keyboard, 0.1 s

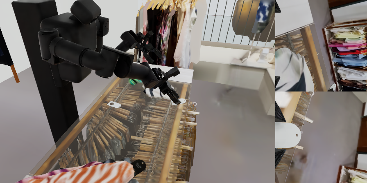R 250 700 1015, 65 76 8, 3 8 -100, 48. L 158 612 1407, 62 56 -55, -65 -1 -76, 103. Camera 759, 0 53 85, 100 0 0

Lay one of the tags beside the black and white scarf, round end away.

R> a10 f7 s7 k1 e3 j3 x6
